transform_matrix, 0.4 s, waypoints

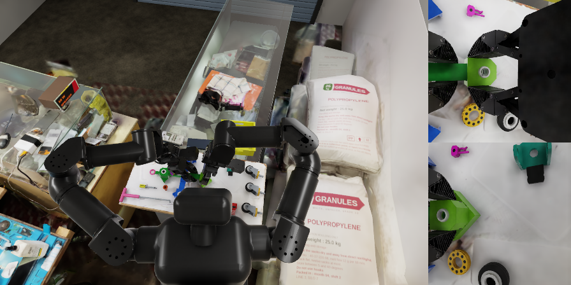R 339 2 37, 3 23 -97, -99 15 0, 40. L 345 48 35, -8 -49 -87, -99 15 0, 24. Camera -159 -7 1091, 55 -3 -84, -2 -100 3
right matrix: -0.145 -0.989 0.033 0.339 -0.961 0.149 0.231 0.002 -0.234 0.002 -0.972 0.037; gripper: 0.040
left matrix: -0.130 -0.989 -0.076 0.345 -0.857 0.150 -0.492 0.048 0.498 0.001 -0.867 0.035; gripper: 0.024

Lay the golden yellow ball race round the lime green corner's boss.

right matrix: -0.143 -0.989 0.036 0.340 -0.959 0.147 0.242 0.008 -0.245 0.000 -0.970 0.038; gripper: 0.055
left matrix: -0.132 -0.988 -0.075 0.345 -0.860 0.152 -0.487 0.048 0.493 0.000 -0.870 0.035; gripper: 0.036
